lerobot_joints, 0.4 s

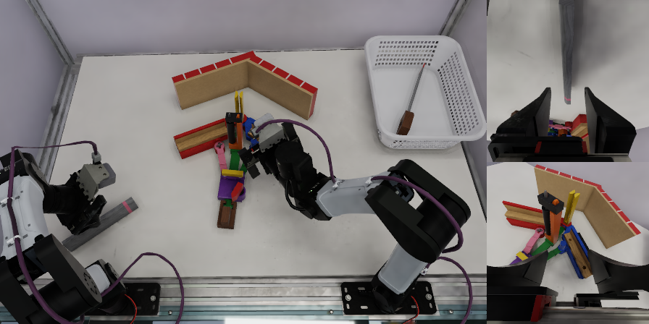R joints 44 96 36 45 18 -8, 351 -36 96, 87 43 -24, 48 -85 21, 88. L joints 34 67 47 -67 30 86, 174 360 85, 31 -39 -86, 79 61 1, 48. Camera -177 -14 929, 50 3 -87, 0 -100 -3
{"right_j1.pos": 44.4, "right_j2.pos": 95.7, "right_j3.pos": 36.0, "right_j4.pos": 44.6, "right_j5.pos": 17.5, "right_j6.pos": -7.8, "right_grip.pos": 99, "left_j1.pos": 34.2, "left_j2.pos": 67.2, "left_j3.pos": 46.7, "left_j4.pos": -67.4, "left_j5.pos": 29.6, "left_j6.pos": 86.4, "left_grip.pos": 54}

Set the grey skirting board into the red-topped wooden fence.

{"right_j1.pos": 44.4, "right_j2.pos": 95.7, "right_j3.pos": 36.0, "right_j4.pos": 44.8, "right_j5.pos": 17.5, "right_j6.pos": -8.0, "right_grip.pos": 99, "left_j1.pos": 34.2, "left_j2.pos": 68.3, "left_j3.pos": 44.2, "left_j4.pos": -63.1, "left_j5.pos": 29.5, "left_j6.pos": 86.3, "left_grip.pos": 55}
